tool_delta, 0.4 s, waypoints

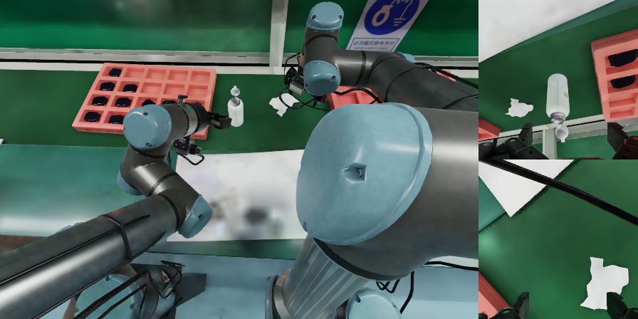R 205 634 531, 7 99 10, -80 0 60, 87. L -92 560 421, 27 72 64, -92 0 39, 88. Camera 752, -2 90 43, 100 3 0

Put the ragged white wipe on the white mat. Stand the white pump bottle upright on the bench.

R463585554502514524500 L502486580502498502500
